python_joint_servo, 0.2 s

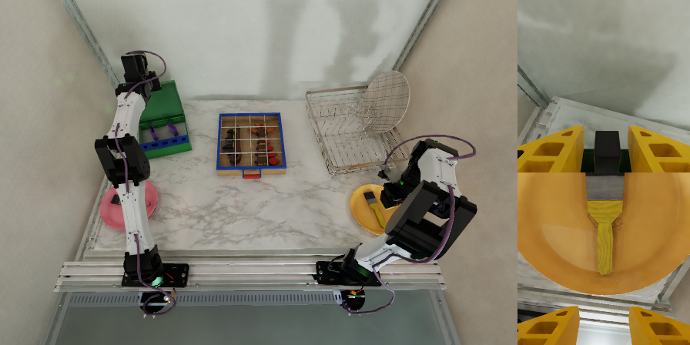R joints -31 91 69 -75 6 -44, 194 -455 119, -16 -3 -99, 18 -98 -1, 32. L joints 8 144 140 -25 -7 -4, 682 409 205, 85 23 -48, 27 -96 1, 28. Camera -116 -2 854, 51 -2 -86, -1 -100 2
right.servo_j([-0.544, 1.595, 1.212, -1.314, 0.109, -0.764])
right.gripper.move(0.032)
left.servo_j([0.140, 2.512, 2.439, -0.433, -0.130, -0.073])
left.gripper.move(0.028)

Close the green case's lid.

left.servo_j([0.139, 2.504, 2.420, -0.433, -0.126, -0.080])
left.gripper.move(0.021)
